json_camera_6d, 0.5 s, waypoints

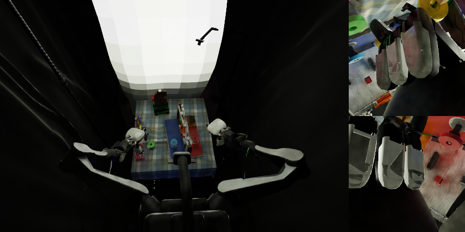R 243 126 1188, -32 61 73, 43 77 -46, 68, tips 39 122 72, 43 30 86, 26 79 3, 39 82 -12, 57 74 -22. L -186 176 1187, 52 54 66, 22 -83 51, 59, tips 20 -115 83, 22 -34 89, 19 -76 14, 35 -76 4, 52 -75 -7. Camera 1162, 1 -52 -85
{"right": {"position": [0.243, 0.126, 1.188], "rotation": [0.846, -0.167, 0.507, 0.431, 0.774, -0.463], "gripper": 0.068, "thumb": [0.039, 0.122, 0.072], "index": [0.043, 0.030, 0.086], "middle": [0.026, 0.079, 0.003], "ring": [0.039, 0.082, -0.012], "little": [0.057, 0.074, -0.022]}, "left": {"position": [-0.186, 0.176, 1.187], "rotation": [-0.824, 0.125, 0.553, 0.216, -0.833, 0.510], "gripper": 0.059, "thumb": [0.020, -0.115, 0.083], "index": [0.022, -0.034, 0.089], "middle": [0.019, -0.076, 0.014], "ring": [0.035, -0.076, 0.004], "little": [0.052, -0.075, -0.007]}}

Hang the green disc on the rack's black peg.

{"right": {"position": [0.243, 0.126, 1.188], "rotation": [0.846, -0.166, 0.507, 0.430, 0.774, -0.464], "gripper": 0.074, "thumb": [0.039, 0.121, 0.072], "index": [0.043, 0.031, 0.086], "middle": [0.026, 0.079, 0.003], "ring": [0.039, 0.082, -0.012], "little": [0.057, 0.074, -0.022]}, "left": {"position": [-0.149, 0.172, 1.212], "rotation": [-0.706, 0.233, 0.669, 0.211, -0.832, 0.512], "gripper": 0.065, "thumb": [0.020, -0.115, 0.083], "index": [0.022, -0.035, 0.089], "middle": [0.019, -0.076, 0.014], "ring": [0.035, -0.076, 0.004], "little": [0.052, -0.075, -0.007]}}
